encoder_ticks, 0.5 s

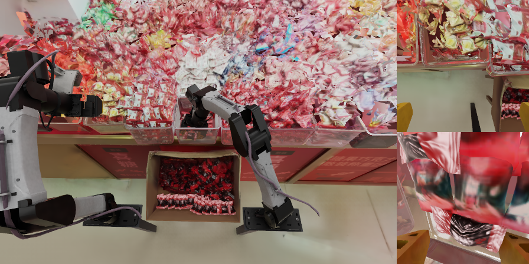R joints 34 137 112 -63 -24 38, 345 19 30, -23 36 -91, -10 -93 -34, 57. L joints 13 76 98 -83 6 12, 276 343 328, 51 2 -86, -1 -100 -2, 94. Camera -92 -38 835, 49 2 -87, 2 -100 -1
2436,3610,3317,1326,1771,2478,57,2191,2910,3168,1105,2116,2184,94

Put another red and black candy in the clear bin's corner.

2432,3610,3365,1292,1788,2474,57,2191,2910,3168,1105,2116,2184,94
